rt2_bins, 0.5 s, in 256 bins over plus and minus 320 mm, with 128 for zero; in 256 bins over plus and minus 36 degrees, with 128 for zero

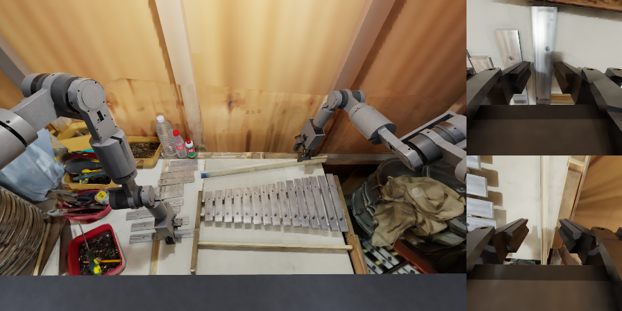R 725 -306 101, 8 10 -99, 98 15 9, 49. L 390 236 22, 1 0 -100, -99 -11 -1, 40. Base. Camera 107 1 931, 59 0 -81, 0 -100 0

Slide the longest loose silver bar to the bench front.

0 128 128 128 128 128 128 86 128 128 127 128 128 128 116 128 128 128
